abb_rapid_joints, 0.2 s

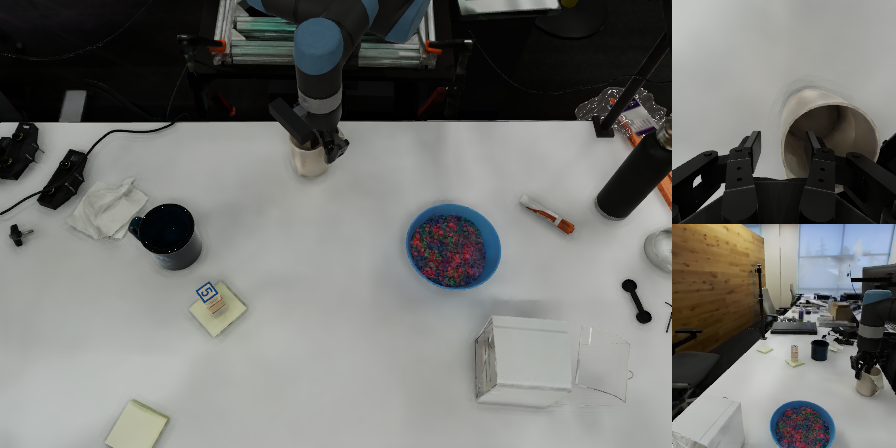R joints -208 -100 151 -141 -90 23, 306 -9 97, 0 0 -100, -77 -64 0, 40. Camera 964 19 1060, -45 0 -89, 0 100 0
MoveAbsJ [-207.7,-99.6,150.6,-140.8,-89.8,22.7], vmax, fine, tool0;
g_MoveTo 40.1;

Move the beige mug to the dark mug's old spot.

MoveAbsJ [-207.9,-98.4,151.0,-142.4,-89.8,22.5], vmax, fine, tool0;
g_MoveTo 40.0;
